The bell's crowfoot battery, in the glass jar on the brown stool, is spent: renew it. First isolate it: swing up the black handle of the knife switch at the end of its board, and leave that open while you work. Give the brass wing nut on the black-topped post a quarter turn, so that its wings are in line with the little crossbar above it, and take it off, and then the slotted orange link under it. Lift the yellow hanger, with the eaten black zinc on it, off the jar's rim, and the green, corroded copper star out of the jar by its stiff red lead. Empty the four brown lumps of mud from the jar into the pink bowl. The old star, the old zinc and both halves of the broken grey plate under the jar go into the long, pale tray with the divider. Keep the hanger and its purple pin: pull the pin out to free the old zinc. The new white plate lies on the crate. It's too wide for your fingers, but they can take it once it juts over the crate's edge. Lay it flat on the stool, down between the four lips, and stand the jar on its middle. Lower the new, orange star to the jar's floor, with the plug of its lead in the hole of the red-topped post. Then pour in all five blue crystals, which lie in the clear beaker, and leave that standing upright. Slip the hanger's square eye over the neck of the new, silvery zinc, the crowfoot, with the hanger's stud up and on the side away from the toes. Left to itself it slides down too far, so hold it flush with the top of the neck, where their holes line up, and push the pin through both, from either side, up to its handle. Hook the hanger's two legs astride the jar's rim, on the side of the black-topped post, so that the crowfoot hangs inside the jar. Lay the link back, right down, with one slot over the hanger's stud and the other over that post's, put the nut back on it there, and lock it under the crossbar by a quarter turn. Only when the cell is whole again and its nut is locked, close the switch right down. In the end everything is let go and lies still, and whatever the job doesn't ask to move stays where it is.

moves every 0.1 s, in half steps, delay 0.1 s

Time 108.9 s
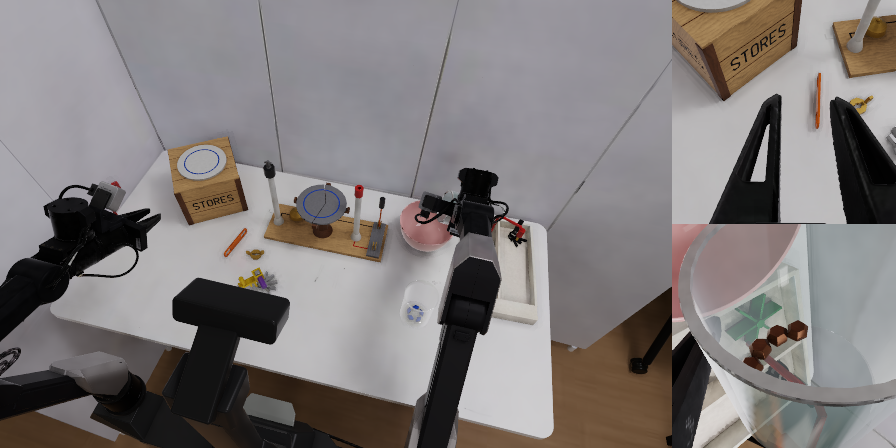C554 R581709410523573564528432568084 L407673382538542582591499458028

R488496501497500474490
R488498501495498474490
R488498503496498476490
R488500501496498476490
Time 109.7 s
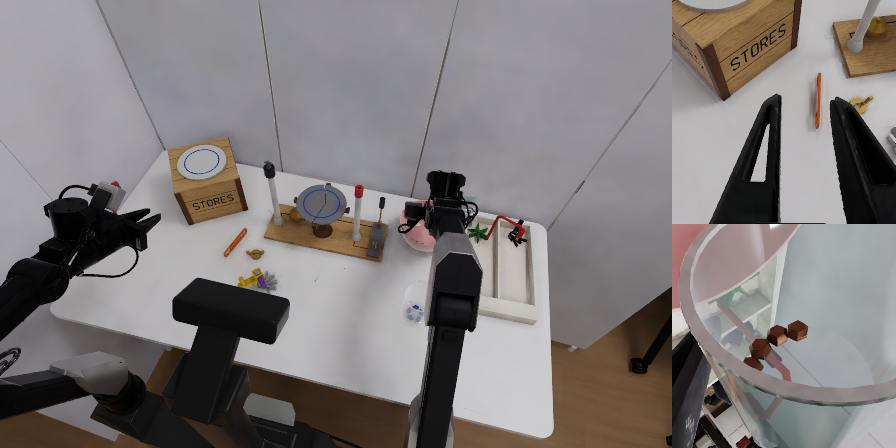C554 R578709410547564560504430571084 L407673382538542582591499458028

R485516500493498475490
R486514502495500474490
R484514502495500474490
R486514502493500475490
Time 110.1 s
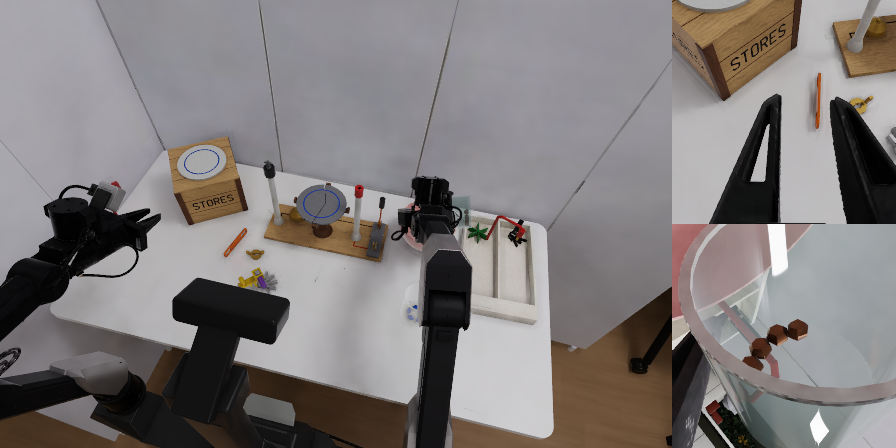C554 R576711411559555559490433573084 L407673382538542582591499458028

R486512502493500475490
R486508502493500475490
R484508502493500475490
R486506502495500481490
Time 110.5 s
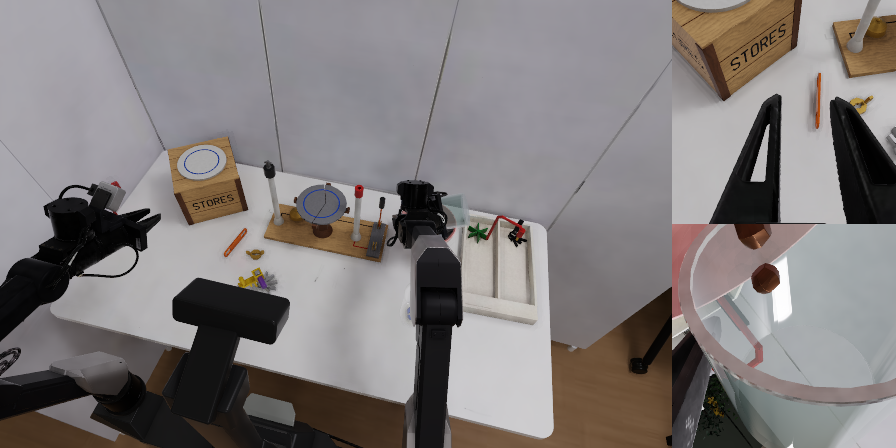C554 R574711411567547558479437575084 L407673382538542582591499458028

R490508501496500486490
R496508499496500493490
R499508498
R501506498
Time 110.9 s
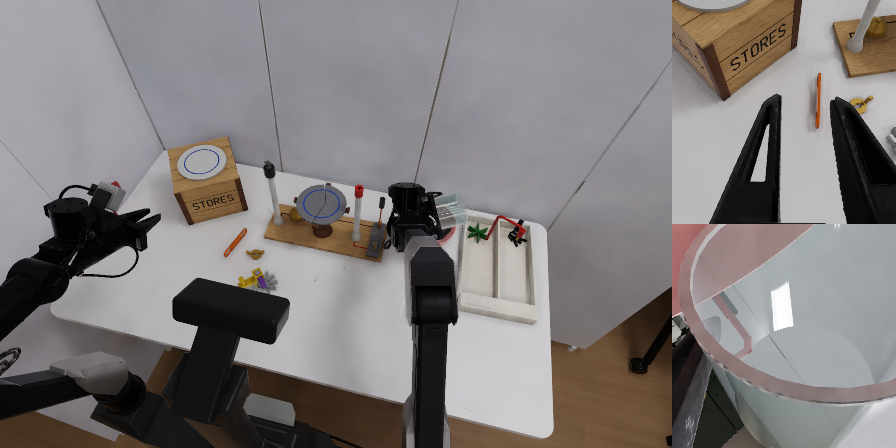C554 R572711411570542557474440576084 L407673382538542582591499458028

R502504499
R502504499
hold
hold
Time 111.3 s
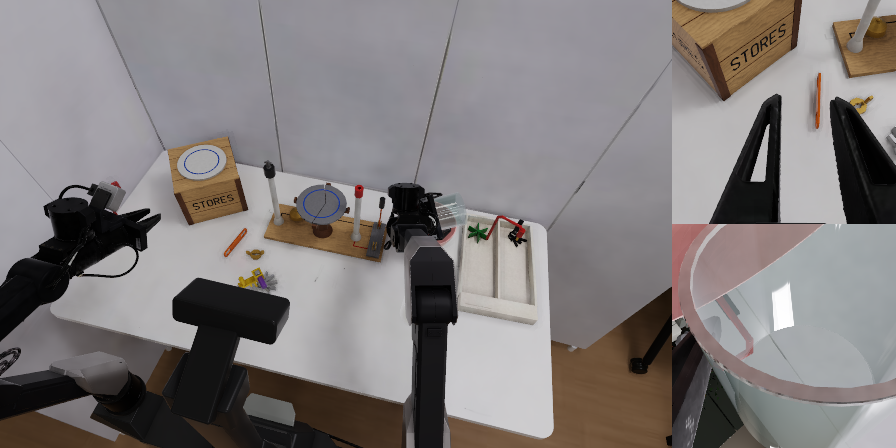C554 R572712411570543557474441576084 L407673382538542582591499458028

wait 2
R510496497504500514490
R518490497508500529490
R532470496511502549490
R544452493514504562490
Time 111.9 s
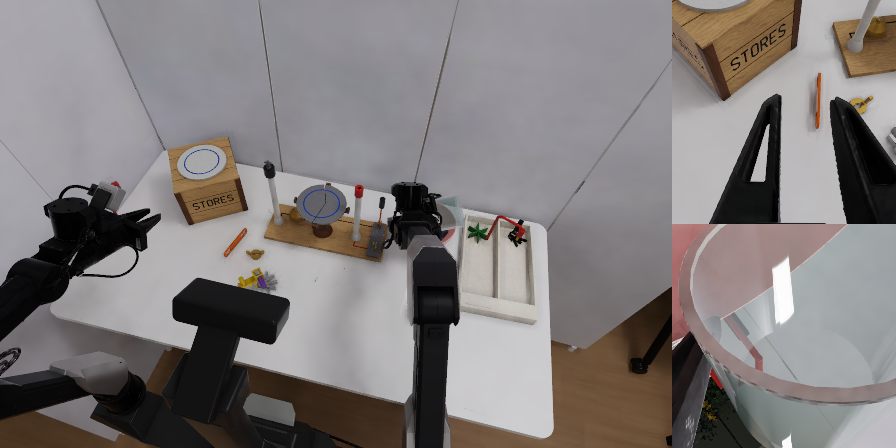C554 R572713411562553558482437575084 L407673382538542582591499458028

R548446494515506566490
R547450492513506567490
R542464493513504567490
R540480494511504567490
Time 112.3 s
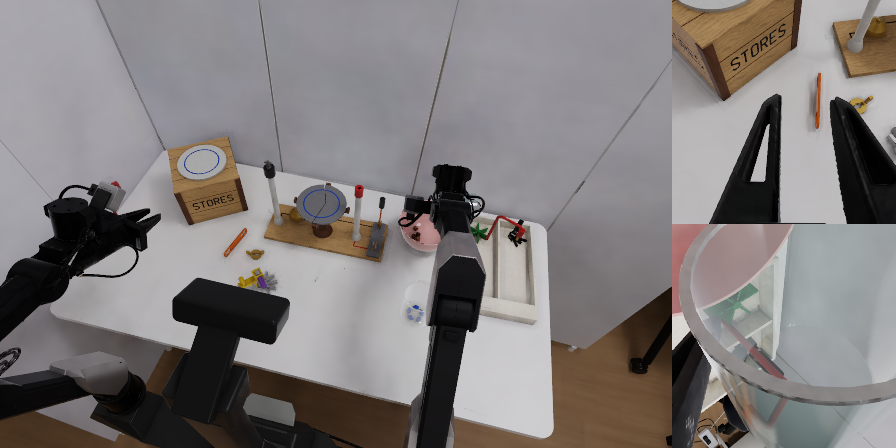C554 R577704411527571564521430569084 L407673382538542582591499458028

R533488493510506568490
R530486496510506568490
R488480493512516555490
R451480488513530542490
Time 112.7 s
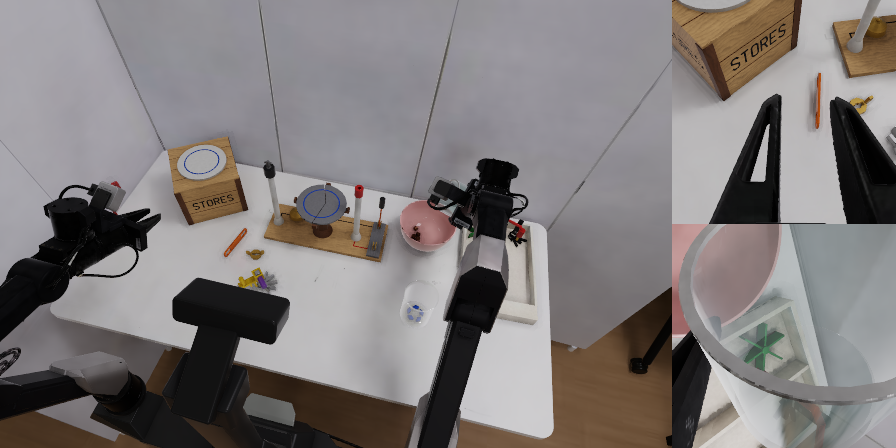C554 R579700410500572569551441562084 L407673382538542582591499458028

R398472475511532528490
R372446478516532514490
R361440474519532509490
R362450472520532511490
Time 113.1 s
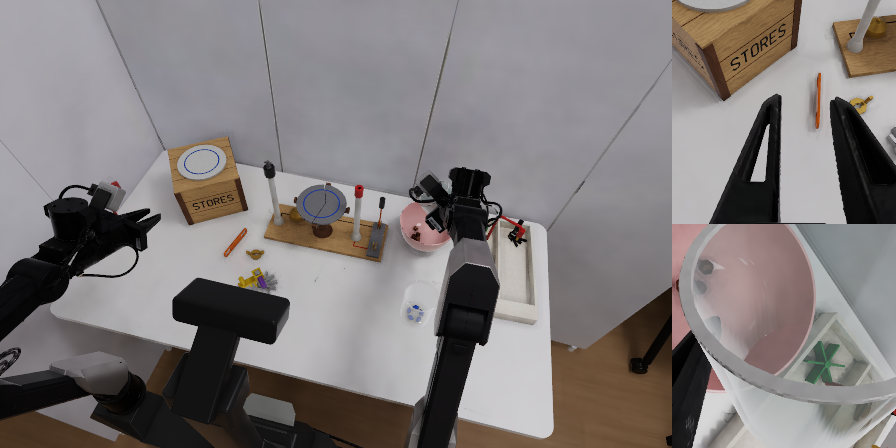C554 R565699407508568573577449539084 L407673382538542582591499458028

R368476460521532517490
R371496451524534521490
R388522436526530522490
R399540429529526523490
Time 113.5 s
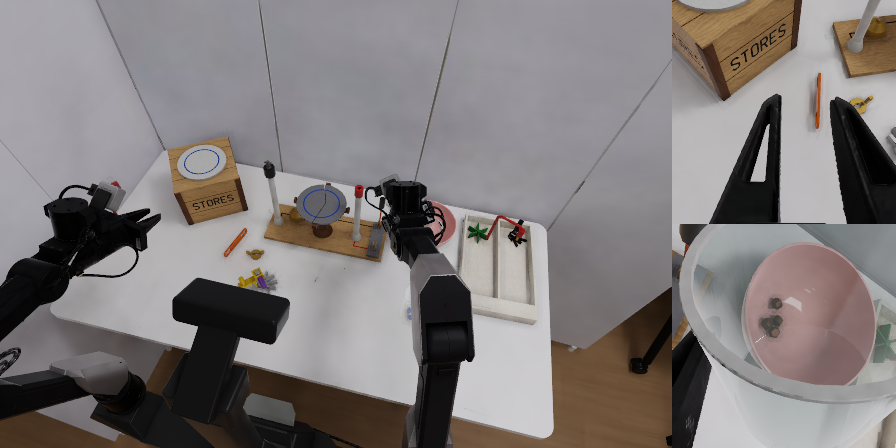C554 R543698400524558578589456506084 L407673382538542582591499458028

R419556420531524525490
R429566419533522524490
R439576417531522525490
R439582419529520523490
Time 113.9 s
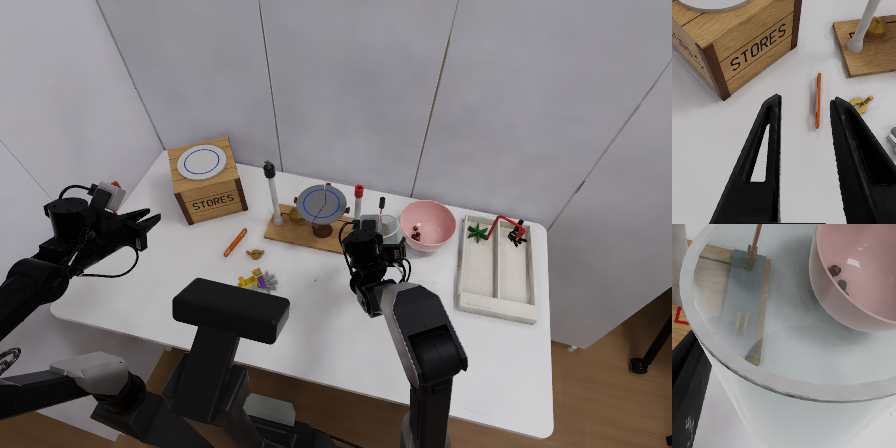C554 R530708386533543584594475476084 L407673382538542582591499458028

R439590419526520522490
R438596421524520521490
R453590446511510512490
R470582471501498502490
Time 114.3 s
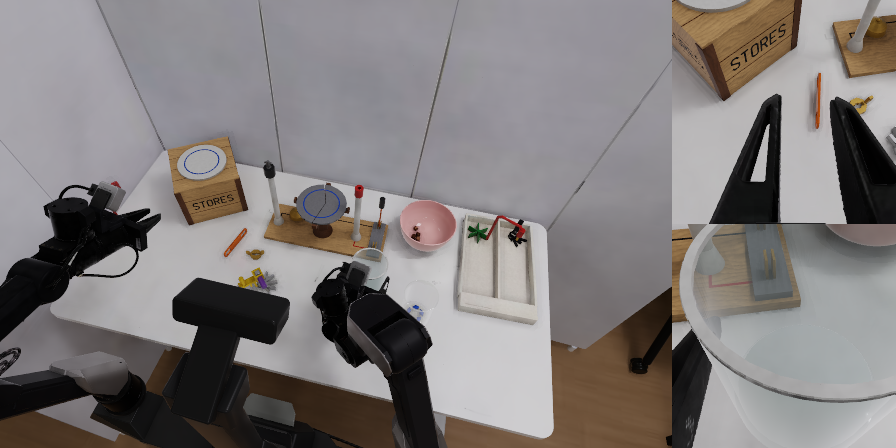C554 R521721371542530586590499456084 L407673382538542582591499458028

R491560488
R500548492
R501528496
R501516496
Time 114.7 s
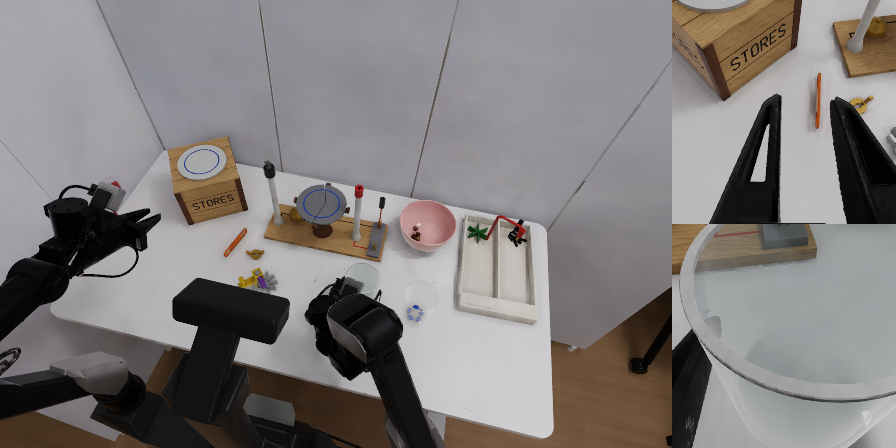C554 R518730369542529586590500456084 L407673382538542582591499458028

R501512496
R501512496
R499512496
R499512496
R501510496
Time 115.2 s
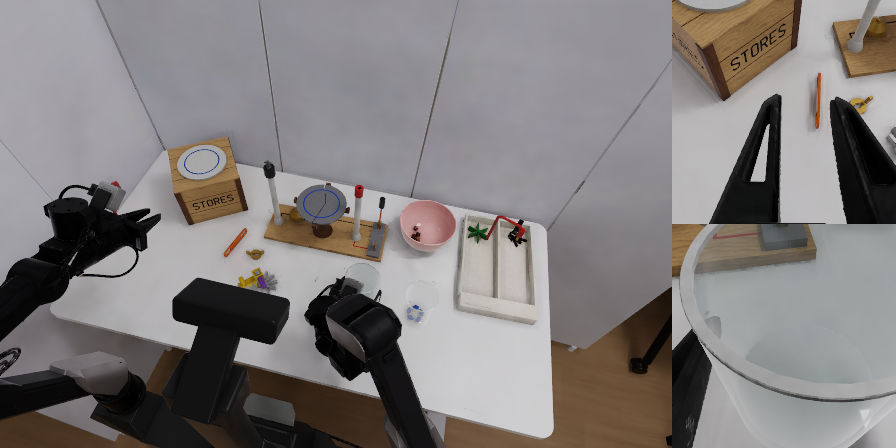C554 R518730369542528586590501456084 L407673382538542582591499458028

R499508498
R499510498
R499508498
R499508498498500499515
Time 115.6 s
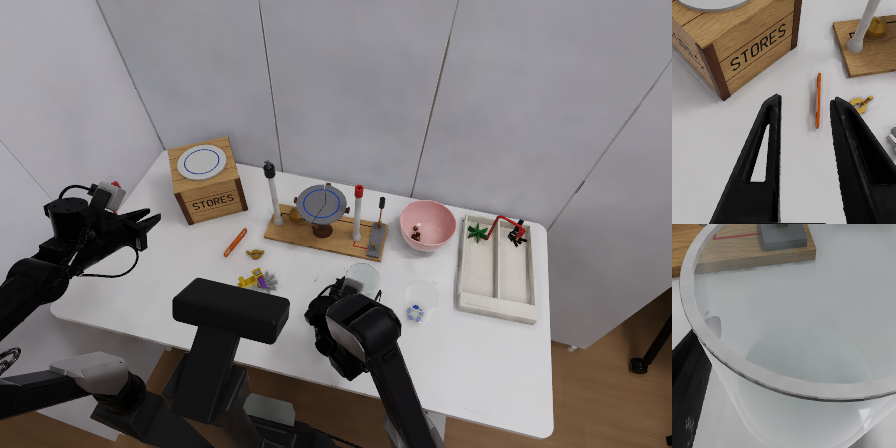C554 R519730369542528586590501456084 L407673382538542582591499458028

R498506501498500499515
R491494482498500499512
R482470463
R474454457
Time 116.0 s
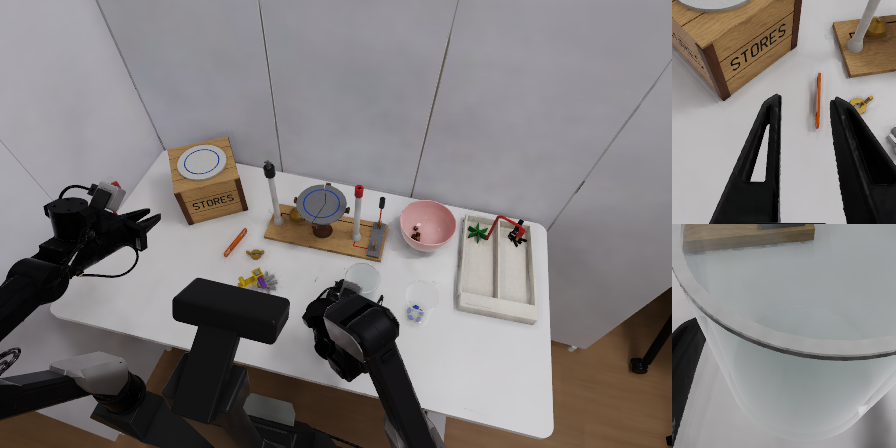C554 R517732366543531585590498456097 L407673382538542582591499458028

R470448458507498502500
R473432460507498504500
R474418463505498505500
R464412503501494481460
